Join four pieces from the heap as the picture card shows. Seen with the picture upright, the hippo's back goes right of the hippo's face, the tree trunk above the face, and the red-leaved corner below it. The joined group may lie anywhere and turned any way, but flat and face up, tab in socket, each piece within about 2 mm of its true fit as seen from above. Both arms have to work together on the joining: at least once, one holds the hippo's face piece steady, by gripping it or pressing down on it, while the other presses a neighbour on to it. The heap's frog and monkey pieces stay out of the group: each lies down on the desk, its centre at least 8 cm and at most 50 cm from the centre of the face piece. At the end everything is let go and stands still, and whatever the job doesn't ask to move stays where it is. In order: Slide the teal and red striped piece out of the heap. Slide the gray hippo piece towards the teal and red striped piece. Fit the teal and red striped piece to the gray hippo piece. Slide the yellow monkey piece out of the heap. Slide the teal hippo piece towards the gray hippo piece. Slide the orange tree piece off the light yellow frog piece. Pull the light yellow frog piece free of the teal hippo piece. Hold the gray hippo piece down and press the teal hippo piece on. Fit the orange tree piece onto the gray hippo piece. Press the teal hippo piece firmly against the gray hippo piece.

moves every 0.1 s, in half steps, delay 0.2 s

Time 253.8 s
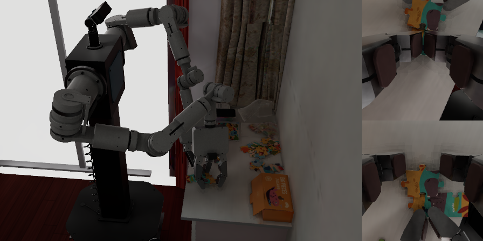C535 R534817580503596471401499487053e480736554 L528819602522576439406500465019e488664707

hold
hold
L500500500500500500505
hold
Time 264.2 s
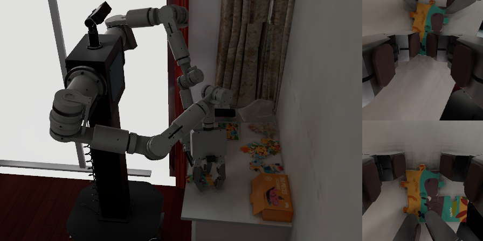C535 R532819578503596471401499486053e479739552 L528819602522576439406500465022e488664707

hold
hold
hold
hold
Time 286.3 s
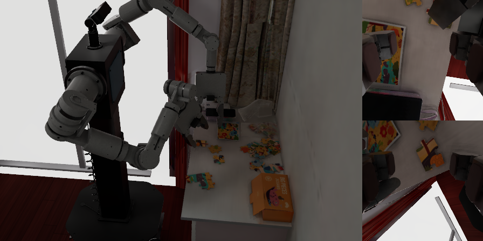C535 R524808662533587538442550436101e466760559 L538803681500598478400500499101e476646712

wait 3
R502502504500500500493 L498488504
R507506509500500500493 L497476506
R514510514500500500489 L497462508502500500500
R517512520500500500483e512484501 L495452509
R521514526500500500480e514480502 L499460506
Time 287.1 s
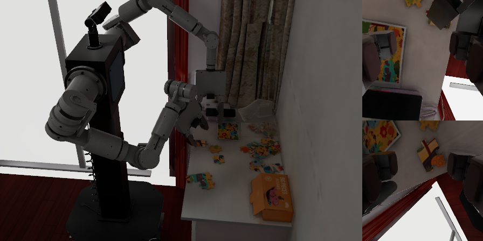C535 R526809663533587538441550436087e466760560 L538800682500598478400500500101e474644713

R525516525500500498484 L500472504502498500500e485496490
R521514522500500500494 L498488502e490502485
R514512518500500500486
R512518515500500500494
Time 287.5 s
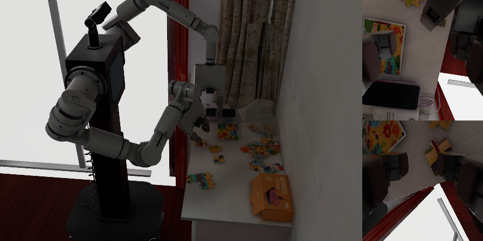C535 R530812668533586538442550436052e468757561 L537793684499598480400499499101e471641712

R510526513e504494500
R502524504500500500512e505496491
R497516494
R493514489498500500505
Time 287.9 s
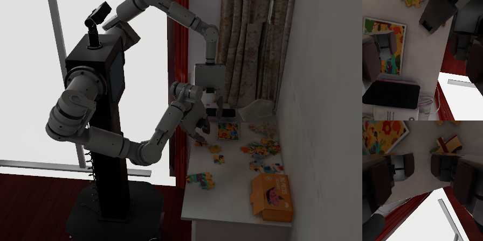C535 R532816672533586538442551436036e468757563 L537793684500598480400499499101e470641711

R491512489
R487508475
R483506462
R481504442
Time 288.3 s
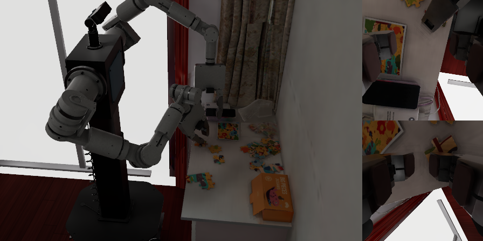C535 R531818670533586538442551436036e467758560 L537793684500598480400499499101e470641711

R477502428
R484504417
R490504415
R492502414
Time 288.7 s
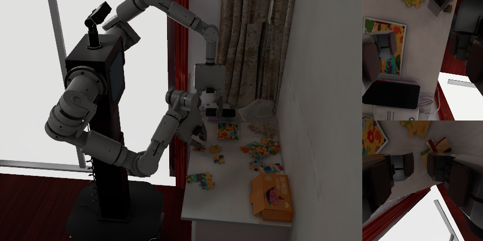C535 R527818658534586538442551436036e465762550 L537793684500598480400499499101e470641711

R492502414
R492502414
R492504414
R492504416
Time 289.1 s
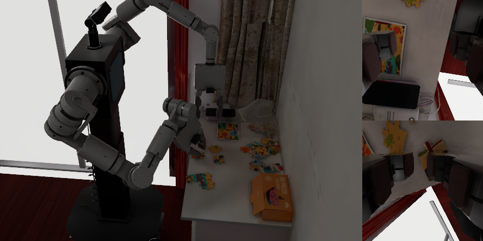C535 R525818640534586538442551436037e460765536 L537793684500598480400499499101e470641711

R492502420
R495502438e467514464
R497502458e475514479
R496502482
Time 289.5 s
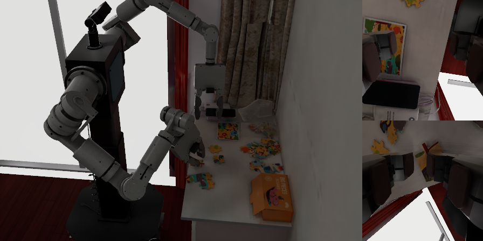C535 R523818625533586538442551436036e454767523 L537793684500598480400499499101e470641711

R499502494
hold
hold
R504496502
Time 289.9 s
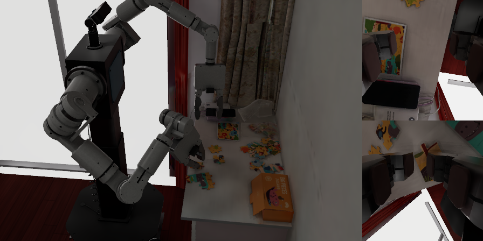C535 R522818621534586538442551436036e452768521 L537793684500598480400499499101e470641711

R507492507
R507486507
R504480503500502500500
R502480502501534522519
R500480500499564544519
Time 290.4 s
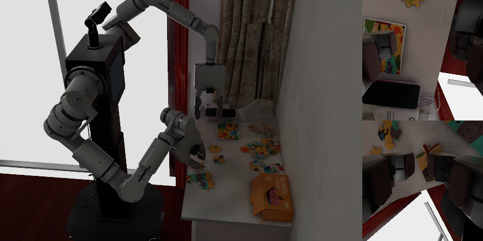C535 R523817621533587537442550436037e455767524 L537793684500598480400499499101e470641711

R503476508497568543520
R503482508495568539513
R501488506493552529511e539464590
R503490506494536519507e522474568
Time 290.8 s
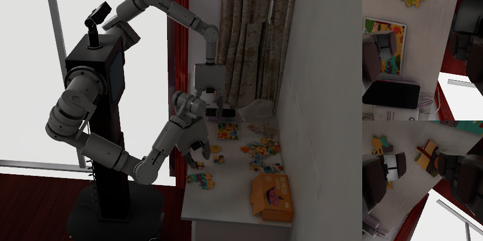C535 R523814620521595523409527470068e467758539 L537793684500598480400499499101e470641711

R498494504489558525520
R500492500482582532520
R497496506483564524514
R495506505486542516507
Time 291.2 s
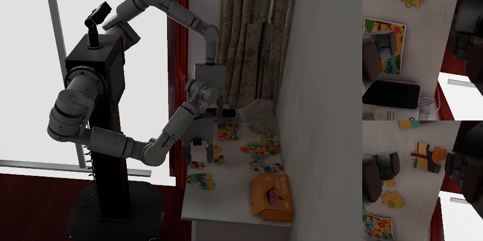C535 R523813620508599509401507511092e473750555 L537793684500598480400499499101e470641711

R494512501493522507500
R496510500
R498510498
R498508498
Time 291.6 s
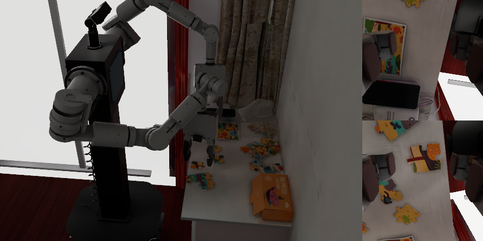C535 R522814621499600500407499538101e477742567 L537793684500598480400499499101e470641711

R498506500
R498506500e503498490
Re503496490
R502502496
